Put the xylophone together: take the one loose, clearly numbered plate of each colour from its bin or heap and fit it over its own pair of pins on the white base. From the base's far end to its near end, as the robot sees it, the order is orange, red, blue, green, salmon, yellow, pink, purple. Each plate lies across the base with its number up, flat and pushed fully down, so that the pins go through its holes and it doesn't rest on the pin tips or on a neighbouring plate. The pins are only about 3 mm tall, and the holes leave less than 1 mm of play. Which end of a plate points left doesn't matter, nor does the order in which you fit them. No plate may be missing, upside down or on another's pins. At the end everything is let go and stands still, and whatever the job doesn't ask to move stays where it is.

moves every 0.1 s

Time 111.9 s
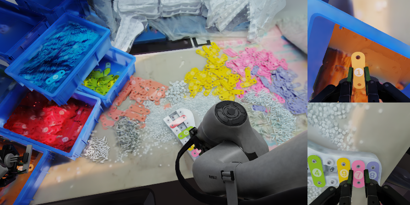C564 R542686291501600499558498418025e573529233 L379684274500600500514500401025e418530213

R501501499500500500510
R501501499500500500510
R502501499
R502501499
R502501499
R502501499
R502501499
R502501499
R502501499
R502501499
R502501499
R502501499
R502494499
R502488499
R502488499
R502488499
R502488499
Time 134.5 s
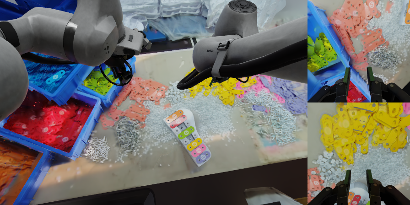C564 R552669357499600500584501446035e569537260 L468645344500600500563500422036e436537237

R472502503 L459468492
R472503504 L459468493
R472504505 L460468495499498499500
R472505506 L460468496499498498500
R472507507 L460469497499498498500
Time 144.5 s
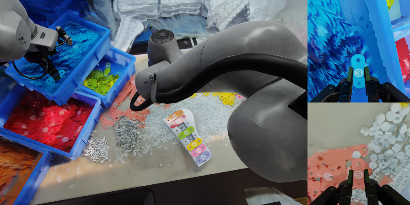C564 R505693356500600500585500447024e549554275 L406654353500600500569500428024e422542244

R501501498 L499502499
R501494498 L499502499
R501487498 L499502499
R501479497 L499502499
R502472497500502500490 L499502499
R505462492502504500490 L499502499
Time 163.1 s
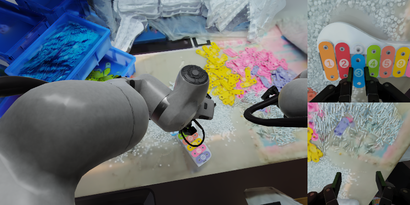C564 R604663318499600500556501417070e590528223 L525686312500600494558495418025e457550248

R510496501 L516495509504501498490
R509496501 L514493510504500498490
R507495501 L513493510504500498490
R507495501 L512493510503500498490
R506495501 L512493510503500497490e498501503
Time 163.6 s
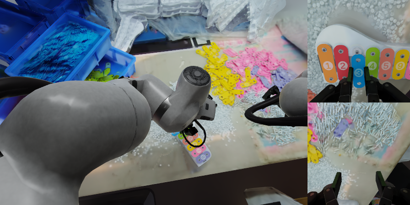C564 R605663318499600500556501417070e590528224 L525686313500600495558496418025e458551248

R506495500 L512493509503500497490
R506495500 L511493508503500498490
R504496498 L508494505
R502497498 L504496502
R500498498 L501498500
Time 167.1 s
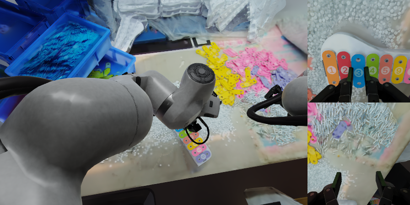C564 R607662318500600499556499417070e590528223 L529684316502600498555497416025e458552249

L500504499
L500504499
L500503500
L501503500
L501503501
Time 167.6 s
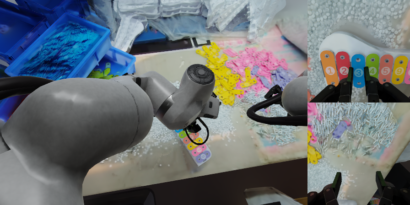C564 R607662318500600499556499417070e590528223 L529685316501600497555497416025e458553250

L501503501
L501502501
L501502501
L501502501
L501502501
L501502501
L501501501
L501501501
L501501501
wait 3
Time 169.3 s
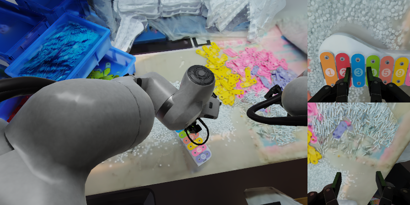C564 R607662318500600500556499417070e590528223 L529686316502600498555497416035e459553250

L499493500
L499488500
L499488500
L499488499
L498490498
L497491497
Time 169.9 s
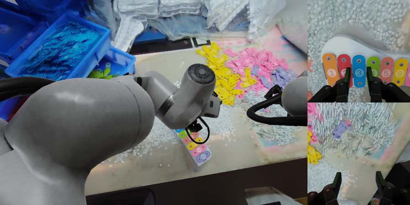C564 R607662318500600500556499417070e590528223 L530685317502600498555497416035e459553250

L497491496
L497491496
L497492496
L498494497
L499497497
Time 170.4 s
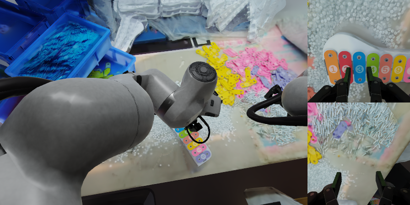C564 R607662318500600500556499417070e590528223 L529683317501600498555498416035e458552249

L500500497
L500501497
L499502498
L499502499
L499502499
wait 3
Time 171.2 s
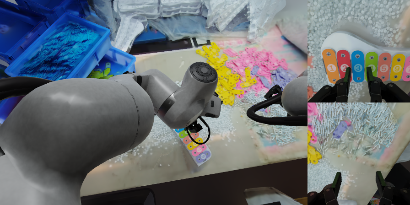C564 R607662318500600500556499417070e590528223 L529683316500600497554498416035e458552249

hold
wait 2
L501500500500500499476
L499500499501500499476
L499503500501500499479
L499506500501500500489
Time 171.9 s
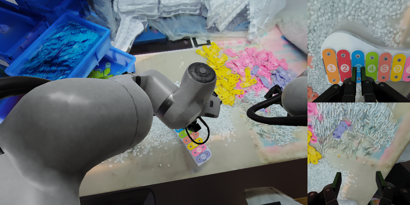C564 R607662318500600500556499417070e590528223 L529684316501600497555497416011e458552249

L499505500
L500505501
L500506502
L501507503
L501509503
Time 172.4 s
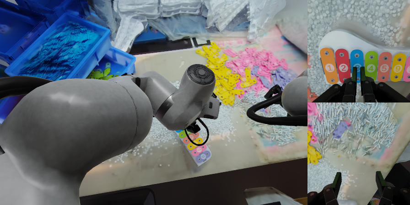C564 R607662318500600500556499417070e590528223 L528684315501600497555497417010e458552249

L501508504
L501507504
L501506504
L501505505
L500504504
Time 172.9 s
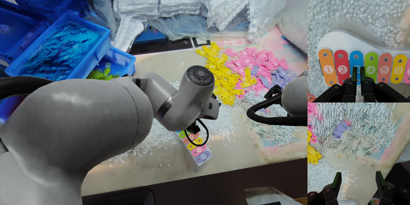C564 R607662318500600499556499417070e590528223 L529686315502600497555497417010e458552249

L500503504
L500502504
L500502503
L501502502
L501502502
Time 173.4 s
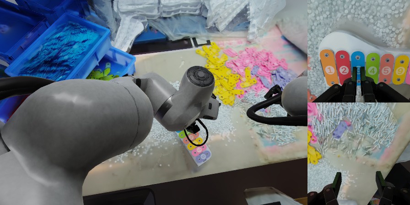C564 R607662318500600499556499417070e590528223 L529686315501600498555498416010e458552249

L501502501
L501502501
L501502501
L501502501
hold
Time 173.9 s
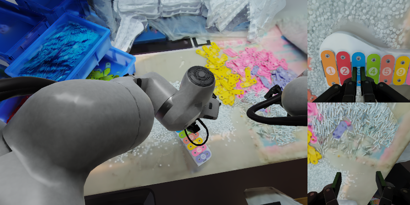C564 R607662318500600499556499417070e590528223 L529686316501600499555498416010e459552249

hold
hold
L500502499
L499494499499500500540
L499486499499500500540
L499478498499500500540
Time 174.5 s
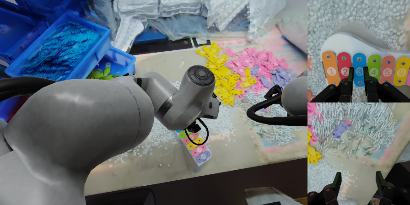C564 R607662318500600499556499417070e590528223 L529686316501600499555498416023e459553250

L499471497499500500540
L499459494499500500538
L498449490499500500529
L499442485499500500520
L498439480499500500510
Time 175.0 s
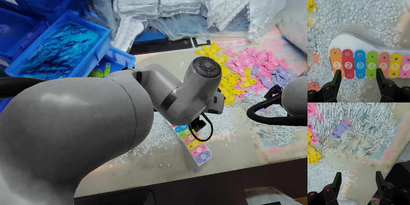C564 R607662318500600499556499417070e590528223 L530676317500600500555500416070e457549246

L498441474
L497445469
L496451462
L495456457
L493468463
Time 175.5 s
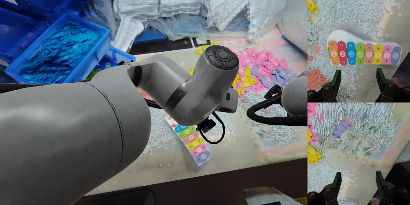C564 R607662318500600499556499417070e590528223 L533661311501600500555500416070e455543238

L491477471
L489485479
L490489483
L491491485
L492490485
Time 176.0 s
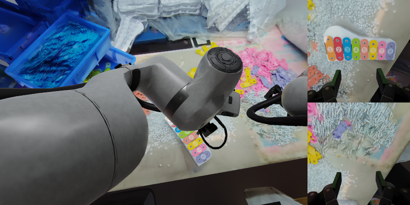C564 R607662318500600499556499417070e590528223 L532659307500600499555499417070e453540235

L492489488
L494490491
L496493495
L498497499
hold
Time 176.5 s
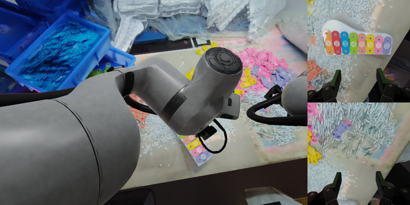C564 R607662318500600499556499417070e590528223 L530655304500600499556499417070e451538231

L501503502
L502503502
L503503502
L504503502
L504503502
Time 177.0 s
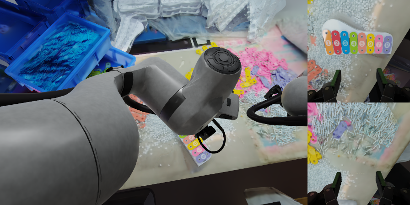C564 R607662318500600499556499417070e590528223 L530656304500600499555499417070e451538231

L503502502
L503501503
L503500503
L503500504
L503499503
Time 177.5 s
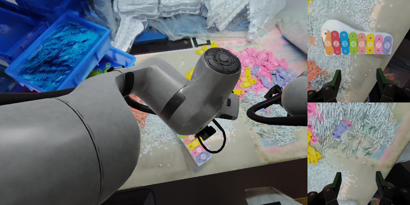C564 R607662318500600499556499417070e590528223 L530656304500600498555499416070e451538232

L502500502
hold
hold
hold
hold
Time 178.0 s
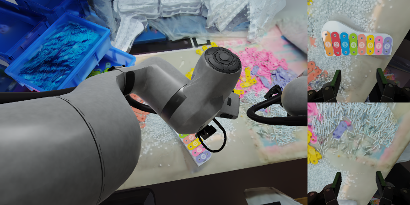C564 R607662318500600499556499417070e590528223 L531656305501600498555498417070e452538232

hold
hold
hold
hold
hold
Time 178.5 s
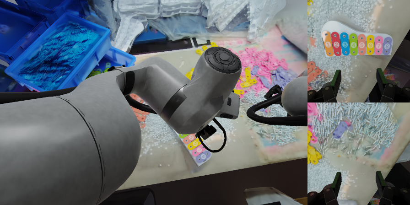C564 R607662318500600500556499417070e590528223 L531656305501600499555498417070e452538232

hold
hold
hold
hold
hold
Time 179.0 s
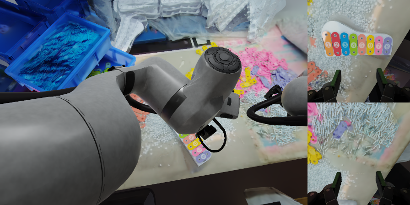C564 R607662318500600500556499417070e590528223 L531656305501600499555498417070e452538232

done
